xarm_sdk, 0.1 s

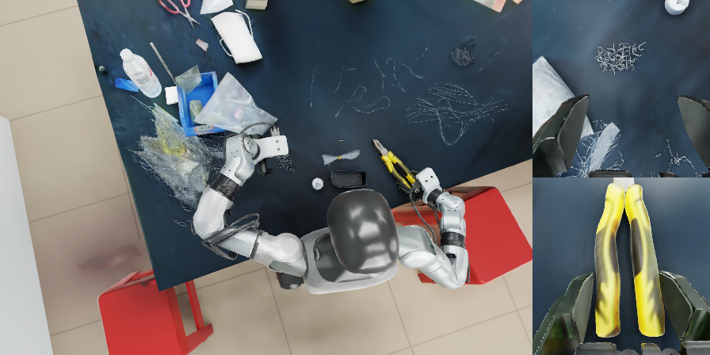R 177 -293 13, 65 36 -67, 49 -87 0, 53. L 269 143 134, 1 -43 -90, -100 -3 0, 74. Camera 63 186 1041, 16 -3 -99, -12 -99 1
right.set_servo_cartesian([177.2, -292.7, 12.7, -179.7, -47.9, 29.0])
right.set_gripper_position(554)
left.set_servo_cartesian([269.5, 143.1, 133.5, 179.8, -25.3, -88.4])
left.set_gripper_position(773)

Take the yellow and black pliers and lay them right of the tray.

right.set_servo_cartesian([175.2, -294.3, 34.2, -179.7, -47.9, 28.9])
right.set_gripper_position(778)
left.set_servo_cartesian([269.5, 143.0, 133.4, 179.8, -25.3, -88.4])
left.set_gripper_position(776)
